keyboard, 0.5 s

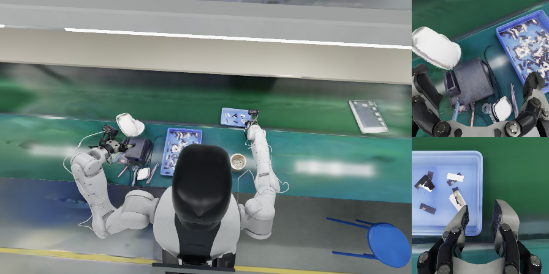R 348 1209 614, 9 67 74, 99 0 -11, 34. L -437 945 369, 38 58 72, 88 0 -47, 120. Camera 1234, 1 93 37, 100 -1 0

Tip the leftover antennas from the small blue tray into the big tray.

R> d1 f20 w8 x34
